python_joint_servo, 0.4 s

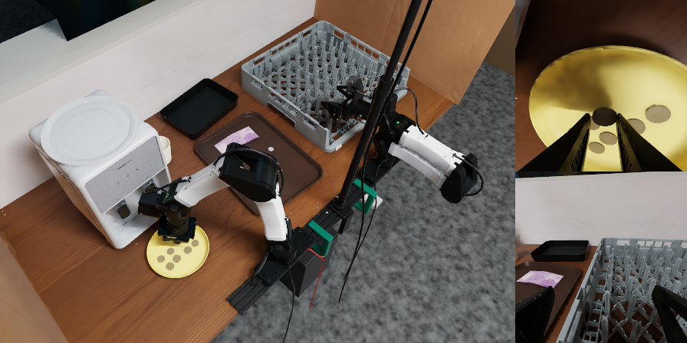R joints -1 1 1 -5 -8 1, 242 -233 188, 99 11 -8, 11 -99 -2, 93. L joints 35 102 56 -36 1 82, 264 440 31, 14 9 -99, -72 -68 -16, 25. Camera -302 672 1134, 42 -42 -80, -70 -71 1
right.servo_j([-0.013, 0.017, 0.016, -0.081, -0.138, 0.018])
right.gripper.move(0.093)
left.servo_j([0.607, 1.775, 0.974, -0.629, 0.019, 1.436])
left.gripper.move(0.025)

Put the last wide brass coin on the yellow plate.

left.servo_j([0.604, 1.795, 0.953, -0.612, 0.013, 1.434])
left.gripper.move(0.040)
